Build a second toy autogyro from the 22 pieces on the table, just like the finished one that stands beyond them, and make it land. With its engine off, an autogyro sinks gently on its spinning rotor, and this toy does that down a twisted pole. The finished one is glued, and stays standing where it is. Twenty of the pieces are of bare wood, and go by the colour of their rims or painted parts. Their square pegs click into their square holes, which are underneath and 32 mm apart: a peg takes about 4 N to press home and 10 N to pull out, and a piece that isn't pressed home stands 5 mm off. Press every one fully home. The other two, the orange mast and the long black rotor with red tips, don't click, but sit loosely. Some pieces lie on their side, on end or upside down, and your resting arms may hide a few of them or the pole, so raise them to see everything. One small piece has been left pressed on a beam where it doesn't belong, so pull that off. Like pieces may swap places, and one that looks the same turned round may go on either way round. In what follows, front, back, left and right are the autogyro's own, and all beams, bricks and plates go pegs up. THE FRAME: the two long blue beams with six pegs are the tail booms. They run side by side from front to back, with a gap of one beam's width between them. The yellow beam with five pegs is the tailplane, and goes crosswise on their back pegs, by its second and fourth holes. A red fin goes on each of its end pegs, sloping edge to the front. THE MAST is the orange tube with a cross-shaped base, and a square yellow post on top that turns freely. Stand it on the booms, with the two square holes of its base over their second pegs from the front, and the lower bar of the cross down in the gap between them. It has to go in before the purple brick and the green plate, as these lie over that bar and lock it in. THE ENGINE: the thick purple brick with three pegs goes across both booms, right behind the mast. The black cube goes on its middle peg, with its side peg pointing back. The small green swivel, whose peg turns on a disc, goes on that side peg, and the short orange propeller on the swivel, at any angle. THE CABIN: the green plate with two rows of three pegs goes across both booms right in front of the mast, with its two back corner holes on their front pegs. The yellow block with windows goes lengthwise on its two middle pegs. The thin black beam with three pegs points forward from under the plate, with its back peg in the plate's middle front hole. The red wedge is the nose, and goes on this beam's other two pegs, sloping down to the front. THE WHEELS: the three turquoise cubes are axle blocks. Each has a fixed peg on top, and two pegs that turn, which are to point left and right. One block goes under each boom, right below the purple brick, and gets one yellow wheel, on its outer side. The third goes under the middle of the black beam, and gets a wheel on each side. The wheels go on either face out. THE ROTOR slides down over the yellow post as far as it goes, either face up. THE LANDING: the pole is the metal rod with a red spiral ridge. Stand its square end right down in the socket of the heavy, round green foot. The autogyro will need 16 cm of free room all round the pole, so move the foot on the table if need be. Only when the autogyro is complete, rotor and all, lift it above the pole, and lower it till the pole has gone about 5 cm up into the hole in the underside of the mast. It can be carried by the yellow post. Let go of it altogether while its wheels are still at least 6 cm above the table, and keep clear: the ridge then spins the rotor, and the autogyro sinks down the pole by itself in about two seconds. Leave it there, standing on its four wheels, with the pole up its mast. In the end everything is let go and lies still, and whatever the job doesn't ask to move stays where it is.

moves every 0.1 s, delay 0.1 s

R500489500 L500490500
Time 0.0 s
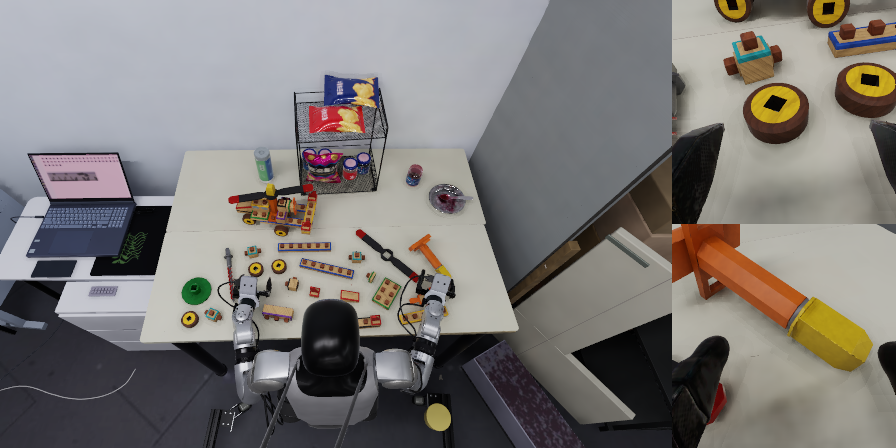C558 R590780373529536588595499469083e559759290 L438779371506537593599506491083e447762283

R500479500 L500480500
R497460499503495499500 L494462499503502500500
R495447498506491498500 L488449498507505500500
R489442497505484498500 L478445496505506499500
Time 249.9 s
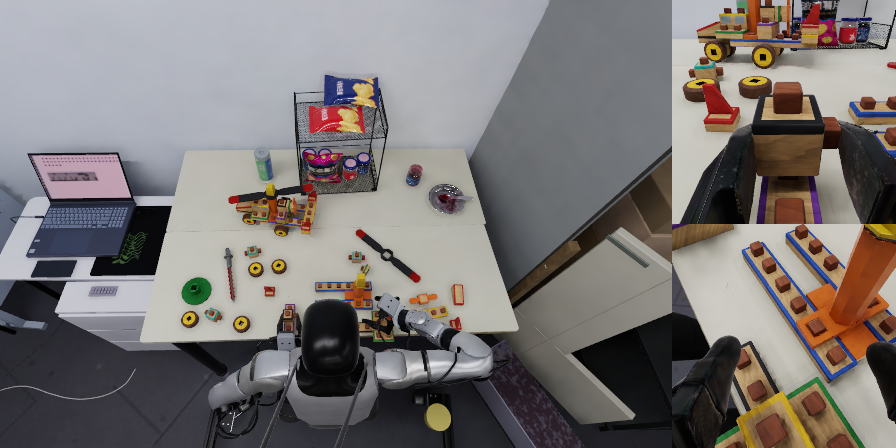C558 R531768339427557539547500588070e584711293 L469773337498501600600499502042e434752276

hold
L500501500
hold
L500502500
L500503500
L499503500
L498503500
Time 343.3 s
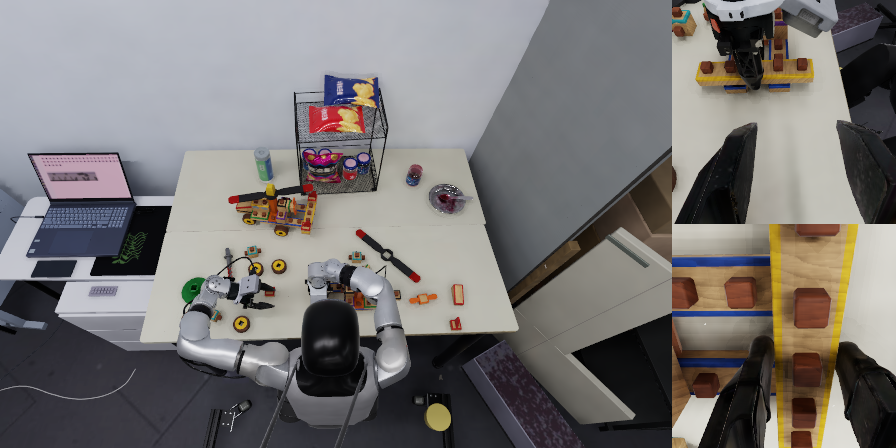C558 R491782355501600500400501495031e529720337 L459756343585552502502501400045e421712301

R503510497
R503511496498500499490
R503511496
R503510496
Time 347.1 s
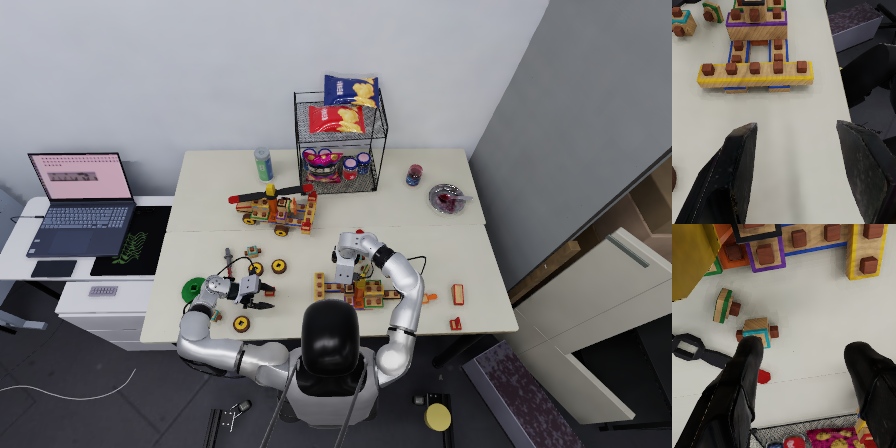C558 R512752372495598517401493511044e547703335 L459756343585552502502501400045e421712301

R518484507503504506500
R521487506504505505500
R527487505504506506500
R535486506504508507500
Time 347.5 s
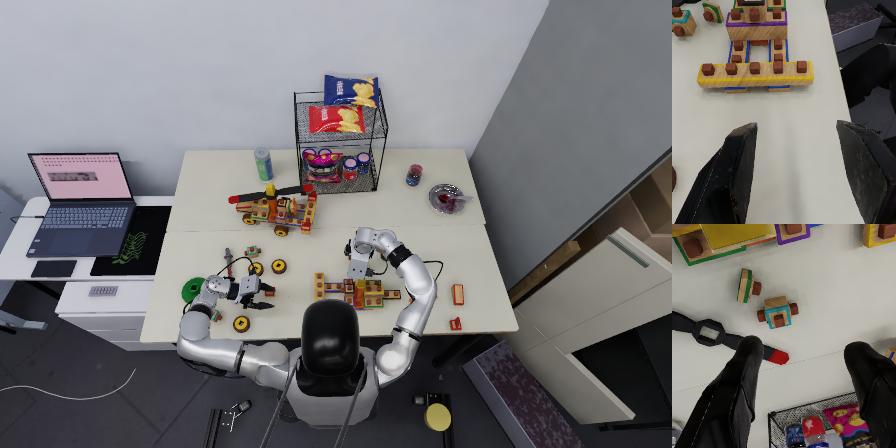C558 R521747375490597521402487518044e555701332 L459756343585552502502501400045e421712301

R523491503502505505500
R524495500502505504500
R531497499502508505500
R539498497502510505500
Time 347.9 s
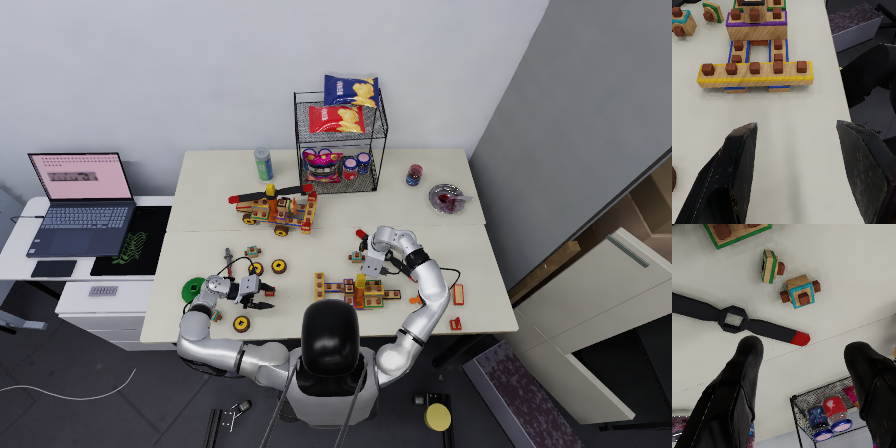C558 R532744376487596525405480526044e562701328 L459756343585552502502501400045e421712301

R524499498501505504500
R523502495500505503500
R529505492500507503500
R538507489499510503500
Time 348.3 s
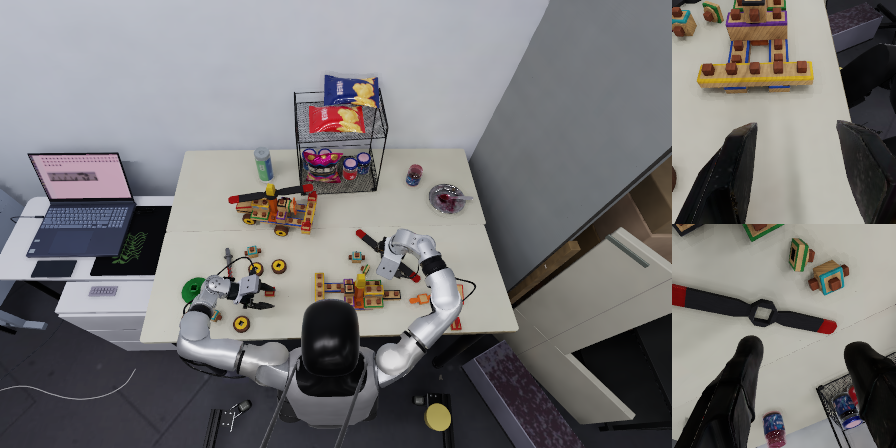C558 R543744375486595527409476534044e569701323 L459756343585552502502501400045e421712301

R524506492499506502500
R523509490498506501500
R528512487497507501500
R535515483496509500500
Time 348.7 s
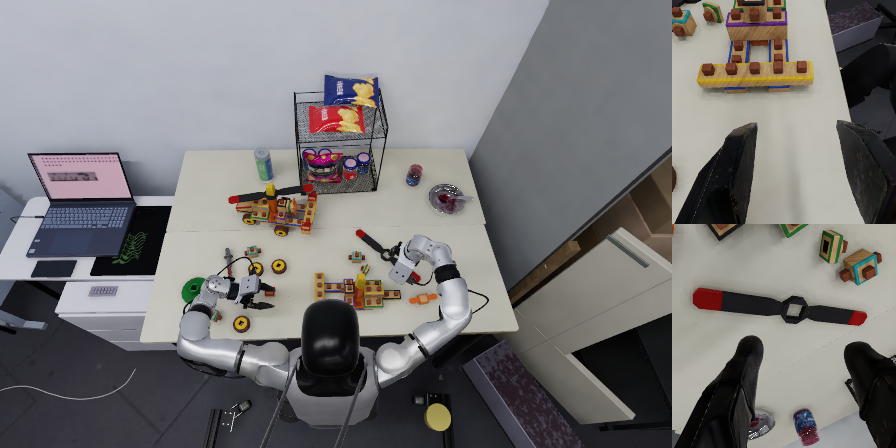C558 R554746371486595527413475543044e574702317 L459756343585552502502501400045e421712301

R522511488497506500500
R521513486496506499500
R524517482495506499500
R530521477493508498500
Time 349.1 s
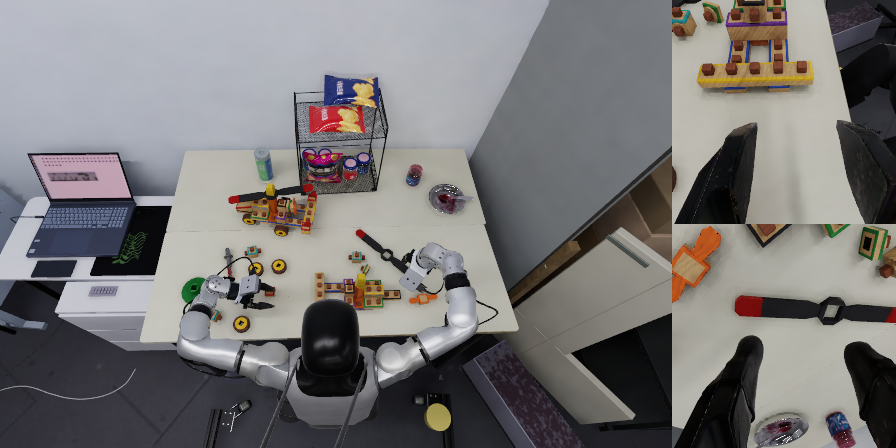C558 R563750366489596524417478551044e577702313 L459756343585552502502501400045e421712301

R520515483495505499500
R518517482494505498500
R520521478492506497500
R525525473490507496500
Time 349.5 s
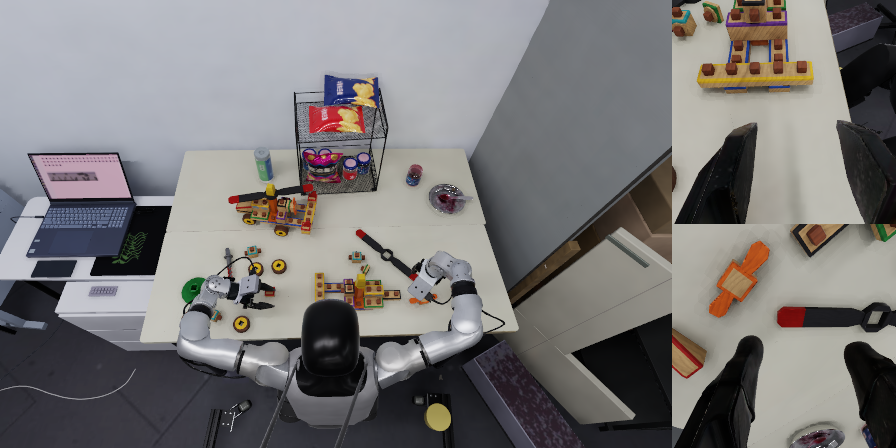C558 R571756359493598518421483559044e579703309 L459756343585552502502501400045e421712301

R518517481493505498500
R517518480492504497500
R518522476490505497500
R522526470488506495500
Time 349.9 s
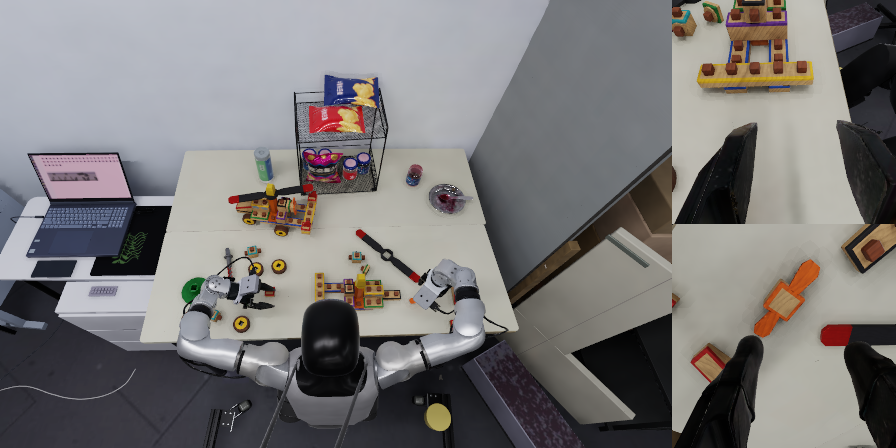C558 R577763352497600508424492564044e580704307 L459756343585552502502501400045e421712301

R516519478491505497500
R521507482495511497500
R526500482498517496500
R529501481497522496500
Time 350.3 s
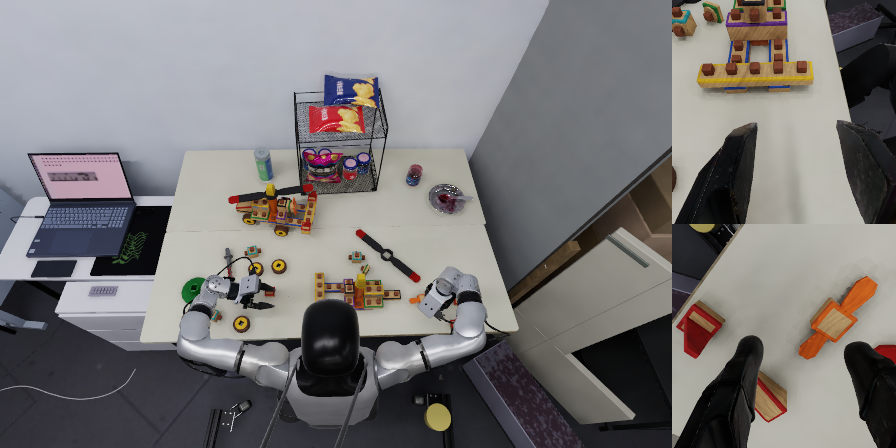C558 R583767345501600500429501571044e581705305 L459756343585552502502501400045e421712301

R527505481496522496500
R525509483496523497500
R525509483496524497500
R523511485497524498500
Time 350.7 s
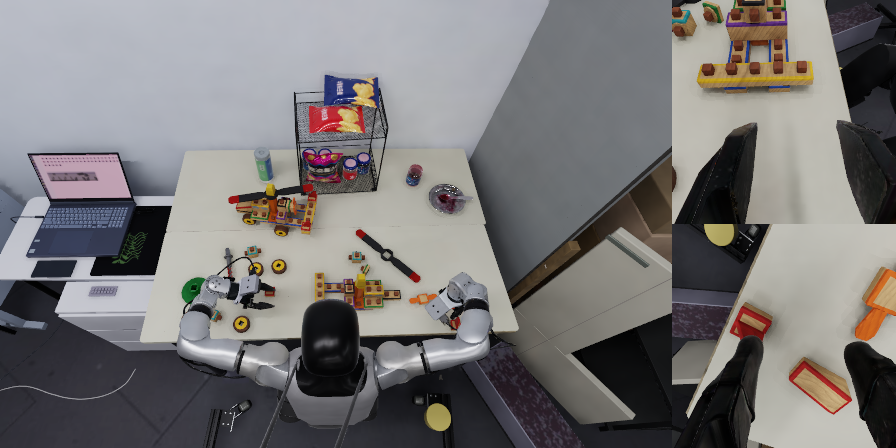C558 R591768340505600496449506586044e582704301 L459756343585552502502501400045e421712301

R521511486499524499500
R516508489500517499500
R513507491501515500500
R513507491501515501500
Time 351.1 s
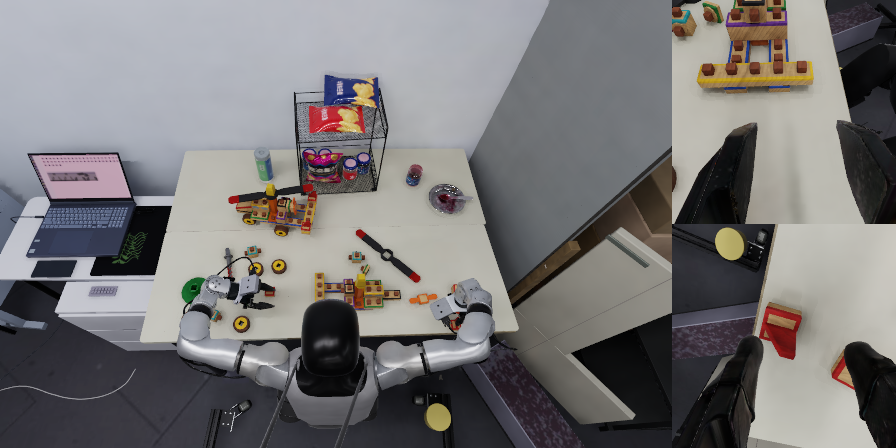C558 R596771336504600494470507595044e582705300 L459756343585552502502501400045e421712301

R513508490501516501500
R511505492501511501500
R509505493501509501500
R510506493502510501500
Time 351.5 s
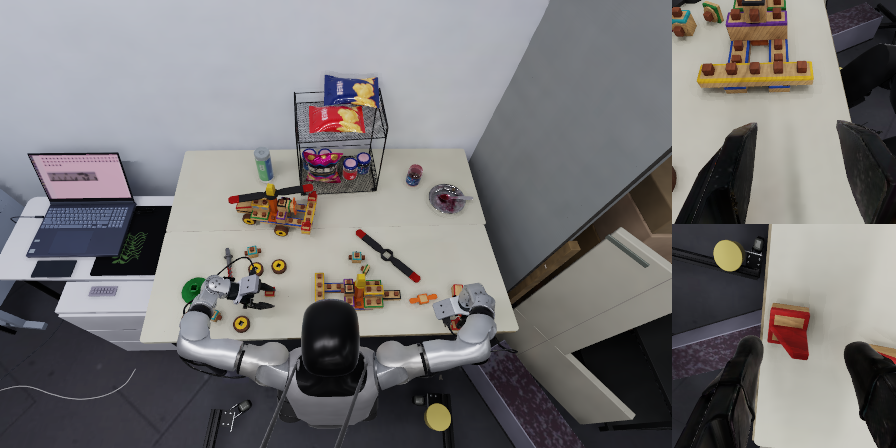C558 R598773335502600496483504598044e582705300 L459756343585552502502501400045e421712301

R509507492502511501500
R510507492502512501500
R510506492501510500500
R509504493500507500500
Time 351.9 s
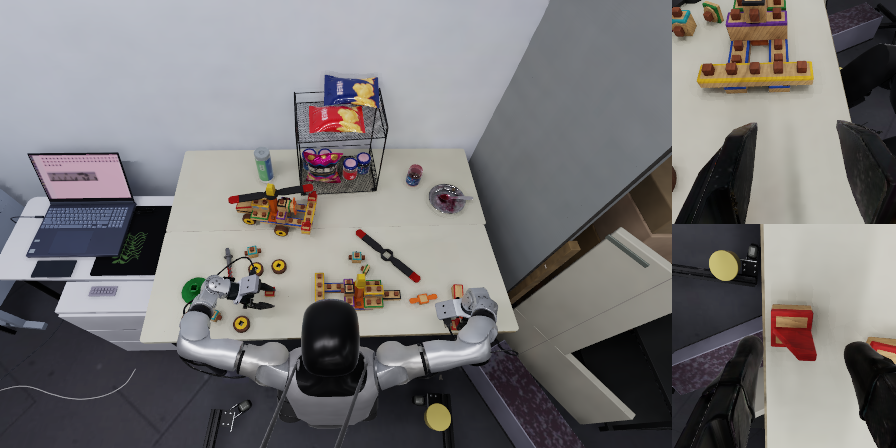C558 R600775334499600499492500600044e582706300 L459756343585552502502501400045e421712301

R506502494500504499500
R505502494
R504502494
R506501494
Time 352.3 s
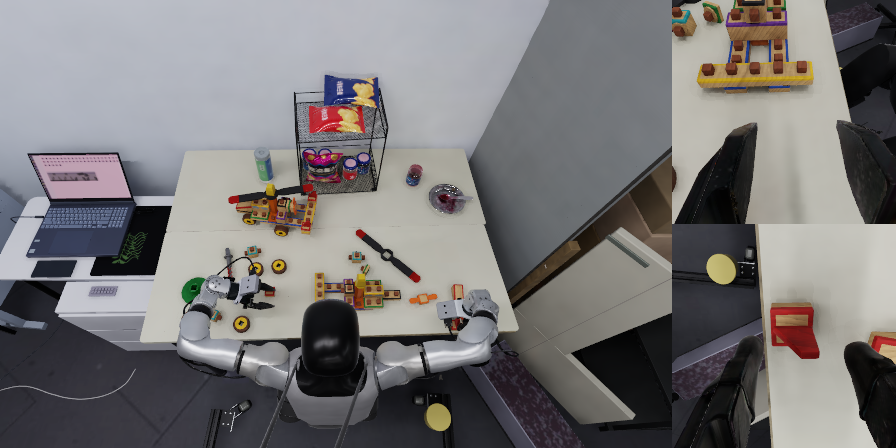C558 R600776334498600501496499600044e582706299 L459756343585552502502501400045e421712301

R505501495
R503500496
R501500498
hold
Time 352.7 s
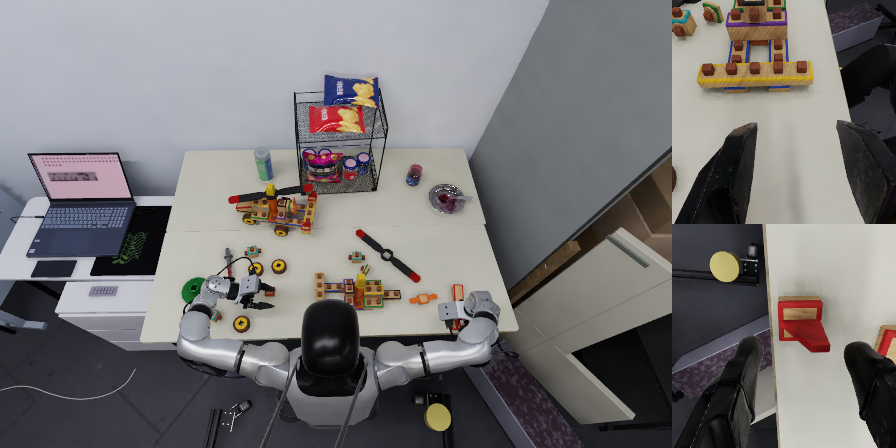C558 R602776333499600500497500600044e582706299 L459756343585552502502501400045e421712301

hold
hold
R499507500
R499513500500499500500
R499519500
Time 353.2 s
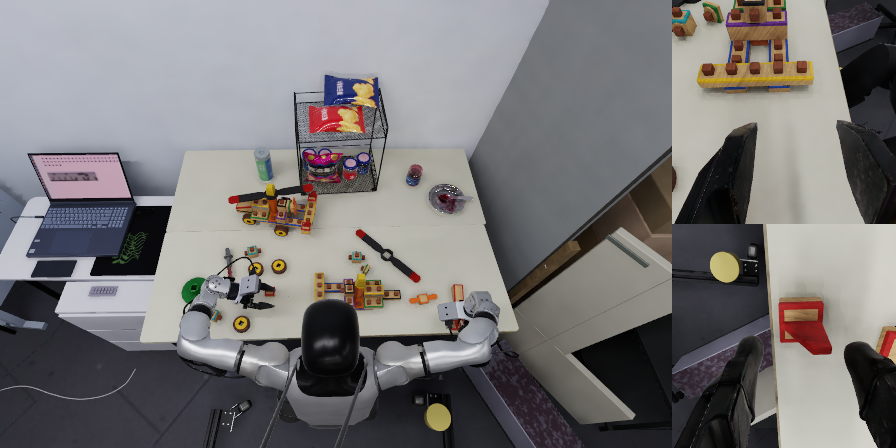C558 R601777333499600500497500600044e582707299 L459756343585552502502501400045e421712301

R500521502
R501520501
R502517501
R503511501
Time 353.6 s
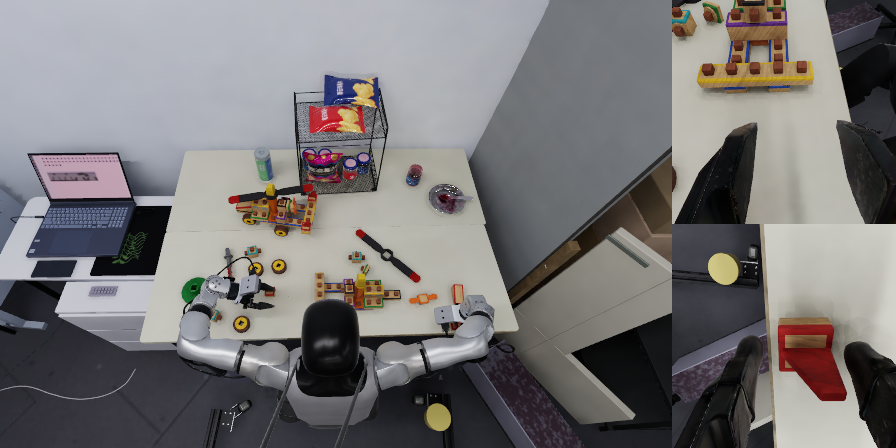C558 R601784333499600499496501600044e582710302 L459756343585552502502501400045e421712301

R502508501
R501504501
R500502501
hold
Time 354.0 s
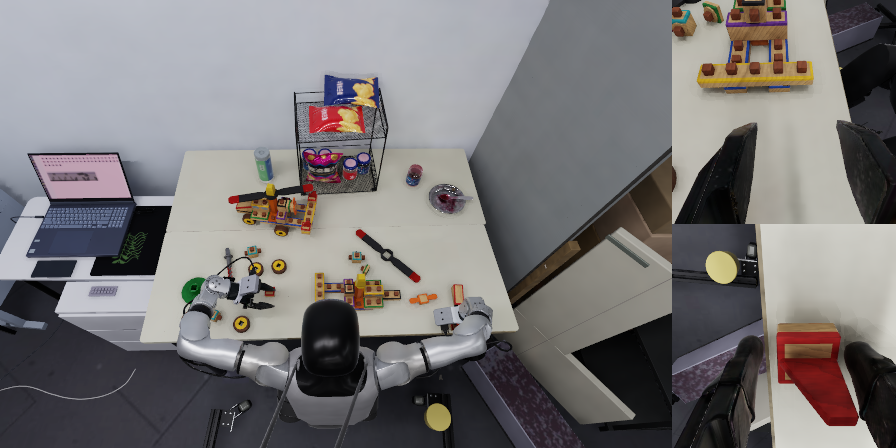C558 R601787333500600500496500600044e582712304 L459756343585552502502501400045e421712301

hold
R500501500500500500460
R500501500500500501460
R500500500500500501470
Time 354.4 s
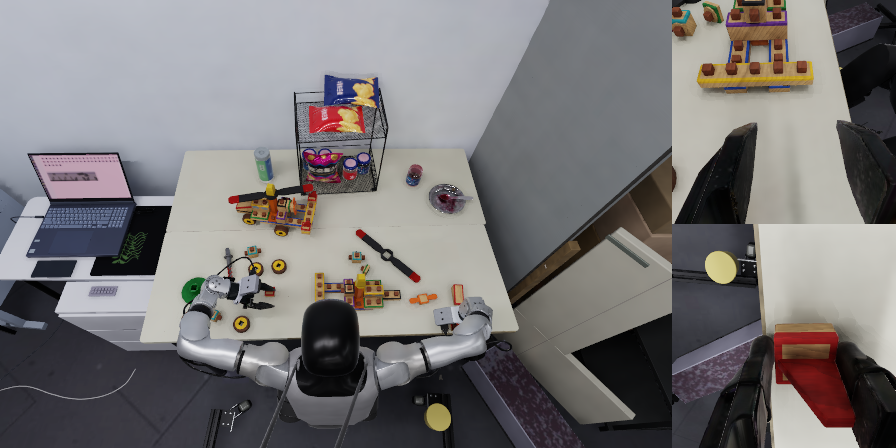C558 R601787333500600500496500600031e582712304 L459756343585552502502501400045e421712301

R500500500500500500470
R499500500500500500470
R499490500
R499480500
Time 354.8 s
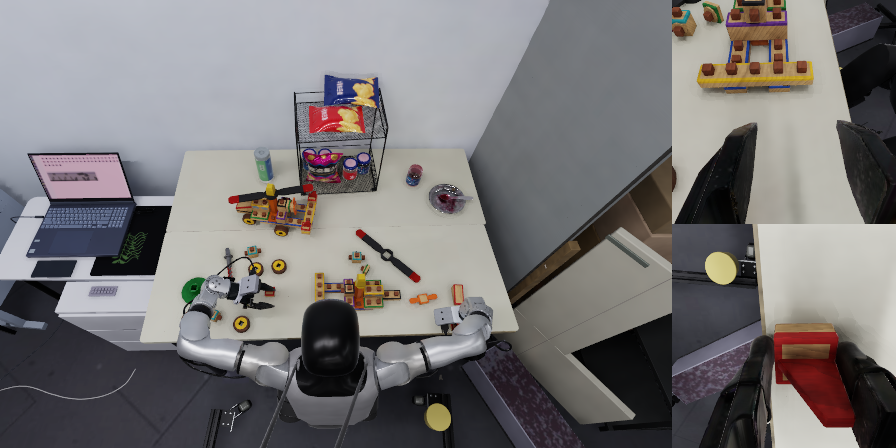C558 R601787333500600500497500600031e582711303 L459756343585552502502501400045e421712301

R484467501500493500490
R469460502500487500490
R455460502499481500490
R448464502498478499490
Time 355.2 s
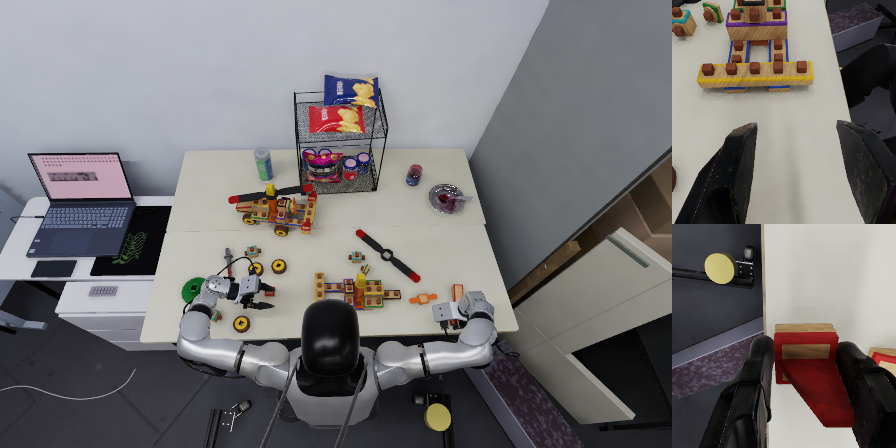C558 R596775334499600501489499599031e582704297 L459756343585552502502501400045e421712301

R451470503499479499490
R457475503500481499490
R462479503500483499490
R462481504501483499490
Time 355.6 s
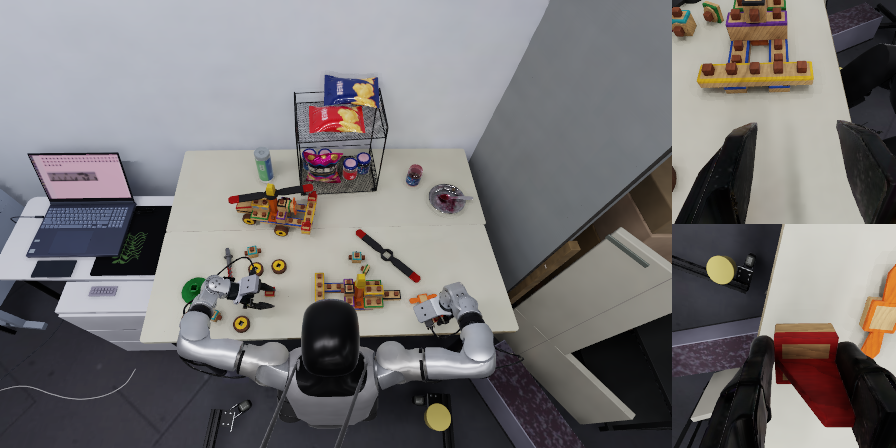C558 R580765334499600499467500594031e582701292 L459756343585552502502501400045e421712301

R461482505501483499490
R464484504501484499490
R463486504501484499490
R460487503501483500490
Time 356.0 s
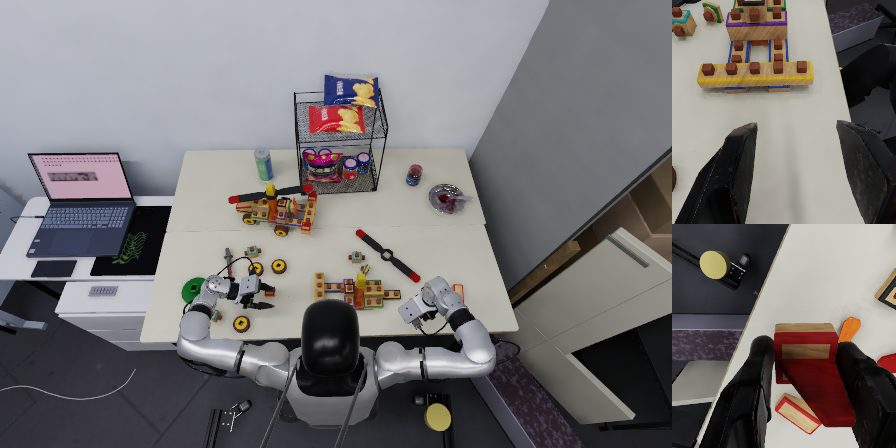C558 R567760335500600499450501586031e582700293 L459756343585552502502501400045e421712301

R463489503501484500490
R463490503501484500490
R461491503501484500490
R464492503501485500490
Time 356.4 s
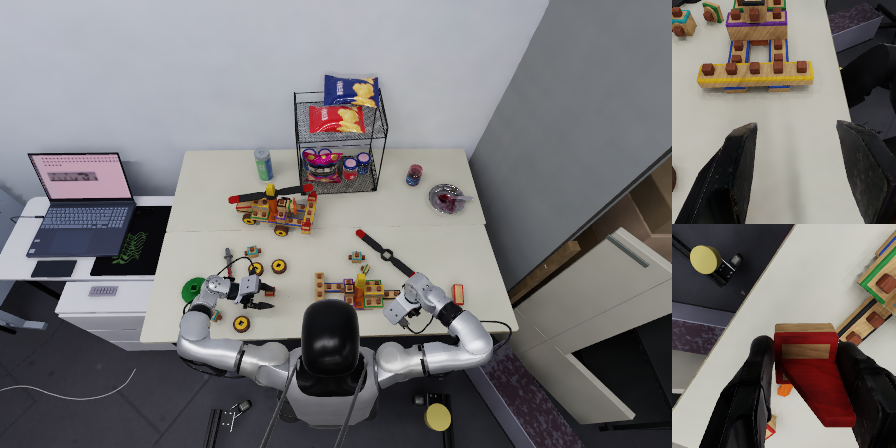C558 R554757336500600499434501575031e581701299 L459756343585552502502501400045e421712301

R464494503501486500490
R462495503501485500490
R464496503501486500490
R465497503502486500490
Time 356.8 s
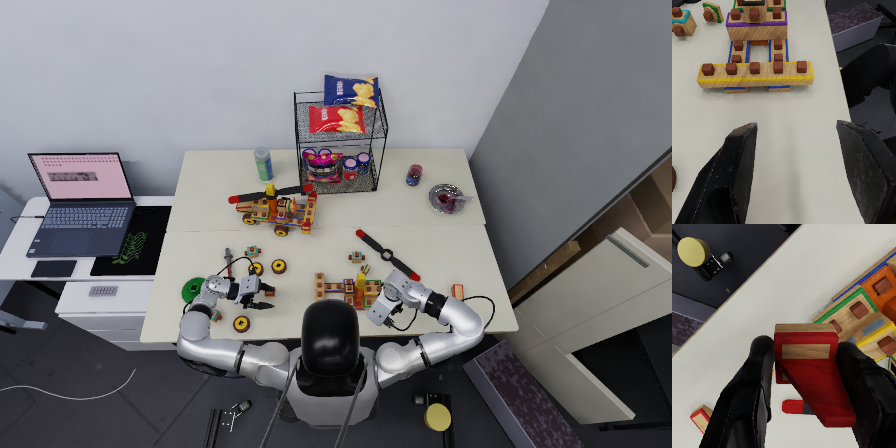C558 R541756336500600498421501561031e578701310 L459756343585552502502501400045e421712301

R463499504502485500490
R465499504502485500490
R465501505502486500490
R463502506503486501490
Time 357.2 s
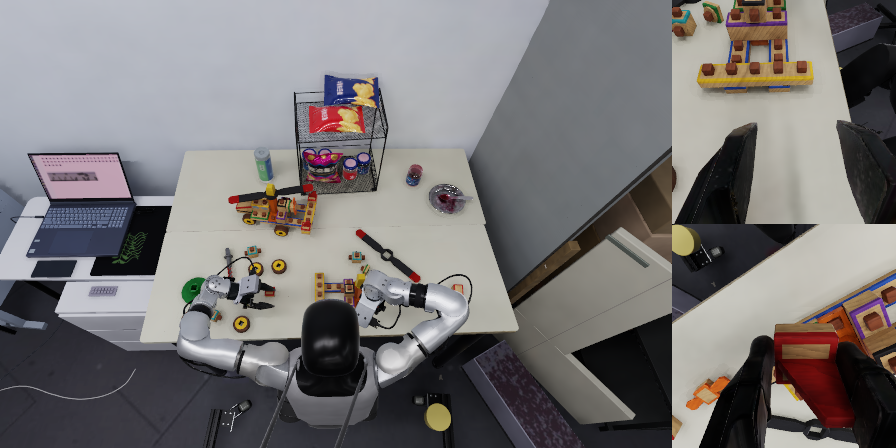C558 R528756336501600497411502546031e571702321 L459756343585552502502501400045e421712301

R464502506503486501490e471494524
R465504507503486501490e469494521
R464508505502486500490
R465511503501486501490
